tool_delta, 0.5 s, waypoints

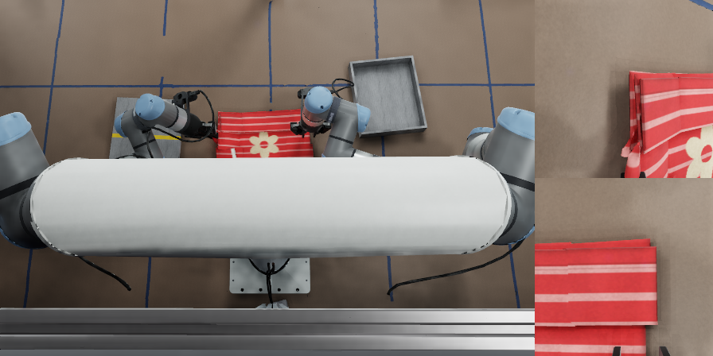R 128 1572 556, -1 100 0, 100 1 4, 36. L -202 1553 545, 54 84 0, 84 -54 4, 12. Camera 1602, -1 97 24, 100 1 0

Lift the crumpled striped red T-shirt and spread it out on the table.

R499502512499500501499 L500500500500500500488
